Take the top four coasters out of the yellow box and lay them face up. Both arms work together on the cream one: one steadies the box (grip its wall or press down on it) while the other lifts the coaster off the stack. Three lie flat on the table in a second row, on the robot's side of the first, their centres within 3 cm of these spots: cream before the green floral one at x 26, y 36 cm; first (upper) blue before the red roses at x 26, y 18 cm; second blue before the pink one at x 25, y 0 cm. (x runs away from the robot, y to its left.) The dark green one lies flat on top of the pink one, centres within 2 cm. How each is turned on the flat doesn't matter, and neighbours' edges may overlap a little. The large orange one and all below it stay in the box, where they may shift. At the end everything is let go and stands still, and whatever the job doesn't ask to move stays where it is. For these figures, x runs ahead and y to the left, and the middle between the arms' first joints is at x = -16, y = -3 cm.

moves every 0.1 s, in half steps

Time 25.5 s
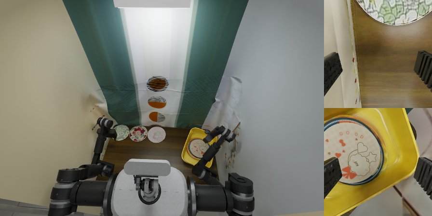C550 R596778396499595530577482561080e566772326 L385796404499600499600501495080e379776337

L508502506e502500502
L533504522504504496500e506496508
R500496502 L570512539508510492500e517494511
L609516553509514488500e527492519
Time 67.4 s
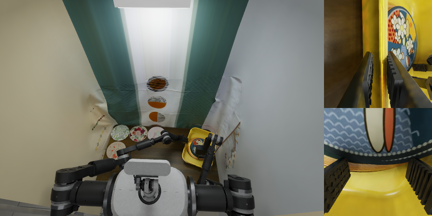C550 R586813366499598482599499489061e572784306 L555803397570572505569435468013e429755351

R503500520502492500500
R505500526500488500500
R505500530500488500500
R503498520500492500500
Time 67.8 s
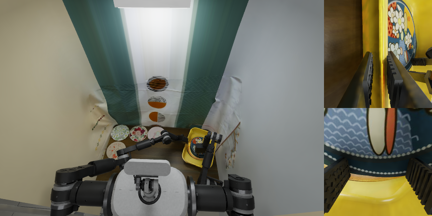C550 R587813370500598482600500496061e573783309 L555803397570572505569435468013e429755351

R503498516500494500500
R503500520500492500500
R503500522500490500500e517496517
R503498520500492500500
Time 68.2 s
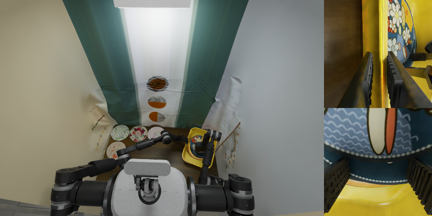C550 R587813374500598482600500502061e575782312 L555803397570572505569435468013e429755351

R505498514500494500500
R502500510
R502500510500496500500
R502496504
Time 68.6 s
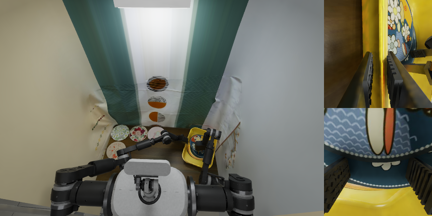C550 R587813376501598482600500505061e577781314 L555803397570572505569435468013e429755351

R502492496
R502482496500500500519
R500474498500500500519
R500470500502500500507
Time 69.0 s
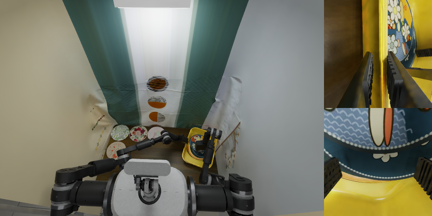C550 R587810376501598482600500505080e577781315 L555803397570572505569435468013e429755351

R502474500
R502488502
hold
hold
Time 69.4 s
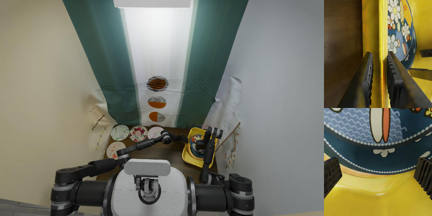C550 R588807376501599483600500505080e577780316 L555803397570572505569435468013e429755351

hold
R505498514502498502500e494494510
R521494553508496506500e482480533
R537494592514492509500e469462560
R539494610517488513500e459448572
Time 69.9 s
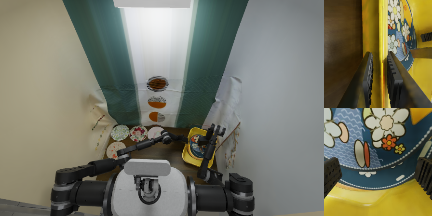C550 R593807386499599489600502510080e575777322 L555803397570572505569435468013e429755351

R531498605517484513500e457442572
R518502585515484513500e461446560
R505502552508488510500e474462539
R495500522502496504500e489484517
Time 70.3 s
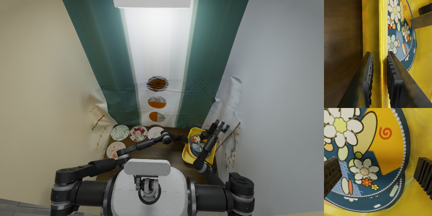C550 R598807403492600498597508521080e567767334 L555803397570572505569435468013e429755351

R496498506
hold
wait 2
R502512498
R506524498
